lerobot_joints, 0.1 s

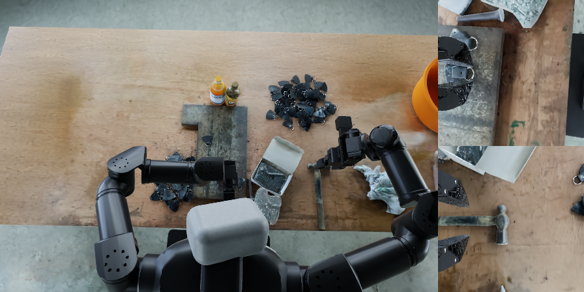R joints -85 -68 89 -80 -139 76 -48, 398 -408 130, -1 0 -100, 2 -100 0, 43. L joints -69 25 -99 -106 -30 2 -79, 321 -20 32, 2 0 -100, -8 100 -1, 21. Camera 61 13 1271, 34 1 -94, 5 -100 1
{"right_j1.pos": -85.4, "right_j2.pos": -68.2, "right_j3.pos": 89.3, "right_j4.pos": -80.3, "right_j5.pos": -138.6, "right_j6.pos": 75.6, "right_j7.pos": -48.2, "right_grip.pos": 47, "left_j1.pos": -68.6, "left_j2.pos": 24.8, "left_j3.pos": -98.6, "left_j4.pos": -106.0, "left_j5.pos": -30.3, "left_j6.pos": 2.5, "left_j7.pos": -79.1, "left_grip.pos": 22}

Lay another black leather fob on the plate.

{"right_j1.pos": -85.4, "right_j2.pos": -68.2, "right_j3.pos": 89.3, "right_j4.pos": -80.3, "right_j5.pos": -138.6, "right_j6.pos": 75.6, "right_j7.pos": -48.2, "right_grip.pos": 48, "left_j1.pos": -68.4, "left_j2.pos": 24.5, "left_j3.pos": -98.7, "left_j4.pos": -105.1, "left_j5.pos": -30.0, "left_j6.pos": 1.8, "left_j7.pos": -78.8, "left_grip.pos": 37}
